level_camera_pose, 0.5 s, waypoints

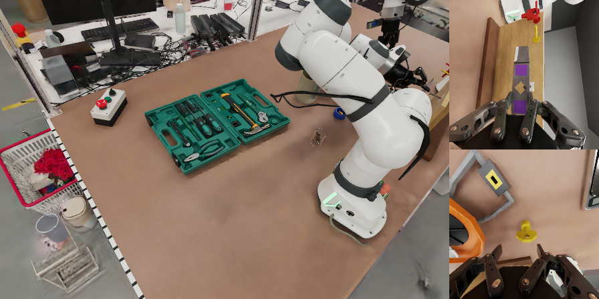R 882 625 1216, 24 91 -33, 83 -2 56, 83. L 836 573 832, 86 33 -39, 27 -94 -20, 44. Camera 757, 6 76 64, 100 -8 0
R720656554524591467583498556083 L709643458586533461527406480044

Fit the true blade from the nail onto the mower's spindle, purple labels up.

R724660557527589463583499556083 L709643458586533461527406480004
